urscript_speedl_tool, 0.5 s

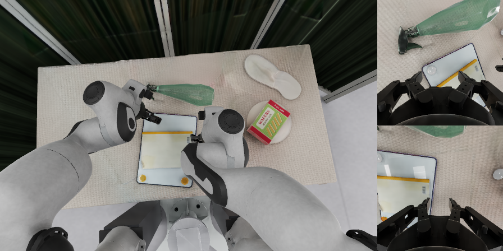R 63 912 100, -14 99 -4, 99 14 4, 46. L -151 900 199, 29 96 2, 84 -25 -49, 85. Camera 985, 0 98 17, 100 0 0

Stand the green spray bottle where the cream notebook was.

speedl(in_tool([0.036, 0.087, -0.014, -0.12, -0.14, -0.31]), a=5) # right
rq_move(118) # right
speedl(in_tool([0.065, -0.026, -0.012, -0.16, 0.15, 0.67]), a=5) # left
rq_move(1) # left
